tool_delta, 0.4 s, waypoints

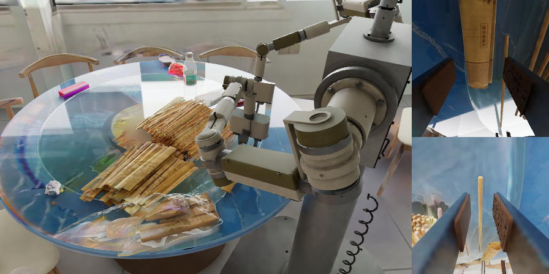R 208 872 1321, -12 94 -33, 94 0 -33, 23. L 166 859 1090, 5 99 14, -90 -1 43, 53. Camera 938, 0 60 80, 100 0 0

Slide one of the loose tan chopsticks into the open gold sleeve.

R507497515501500501499 L504495517501500500496
